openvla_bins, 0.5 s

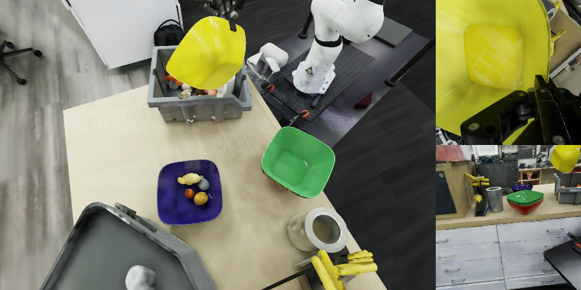R 33 -291 497, 19 98 8, 76 -10 -64, 3. Camera 703, 0 -44 -90

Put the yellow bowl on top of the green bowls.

160 158 114 160 119 138 0
